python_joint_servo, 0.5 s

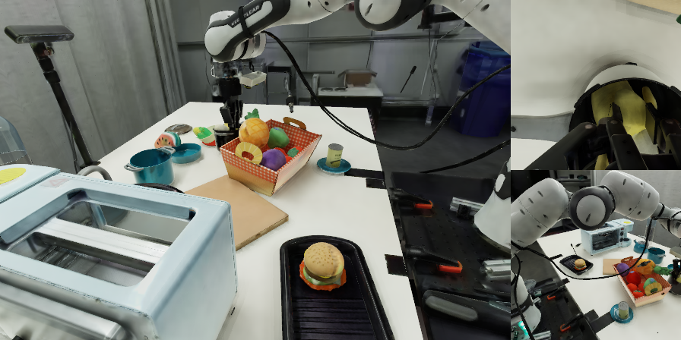R joints -17 55 -8 -60 11 110 -22, 699 -271 79, -7 9 -99, 8 99 9, 27. Camera 386 580 431, 24 -84 -49, -97 -26 -4
arm.servo_j([-0.305, 0.967, -0.146, -1.047, 0.196, 1.917, -0.381])
arm.gripper.move(0.027)

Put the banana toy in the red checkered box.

arm.servo_j([-0.312, 0.863, -0.137, -1.195, 0.230, 1.981, -0.418])
arm.gripper.move(0.000)
